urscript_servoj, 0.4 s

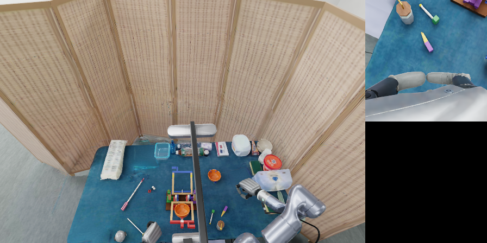R joints 45 -42 -22 -103 -90 58 14, 329 -331 175, -18 38 -91, 91 42 0, 1, tips -8 104 107, -23 118 131, -28 81 85, -45 83 78, -63 85 73. L joints -4 -86 17 -118 92 70 114, 185 195 69, 32 28 -91, 62 -78 -2, 26, tips -5 92 120, 14 120 146, 16 84 79, 34 90 74, 51 88 66. Camera -97 30 1247, 69 -3 -72, -4 -100 0
servoj([0.7902, -0.7368, -0.3789, -1.8004, -1.5745, 1.0182, 0.2501]) # right
rq_move(253) # right
set_thumb([-0.008, 0.104, 0.107]) # right
set_index([-0.023, 0.118, 0.131]) # right
set_middle([-0.028, 0.081, 0.085]) # right
set_ring([-0.045, 0.083, 0.078]) # right
set_little([-0.063, 0.085, 0.073]) # right
servoj([-0.0740, -1.5014, 0.2996, -2.0595, 1.6020, 1.2292, 1.9848]) # left
rq_move(190) # left
set_thumb([-0.005, 0.092, 0.120]) # left
set_index([0.014, 0.120, 0.146]) # left
set_middle([0.016, 0.084, 0.079]) # left
set_ring([0.034, 0.090, 0.074]) # left
set_little([0.051, 0.088, 0.066]) # left

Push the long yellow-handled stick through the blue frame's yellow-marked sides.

rq_move(254) # right
servoj([0.0365, -1.6091, 0.3027, -1.9350, 1.6215, 1.3012, 1.9871]) # left
rq_move(175) # left
set_thumb([-0.005, 0.093, 0.119]) # left
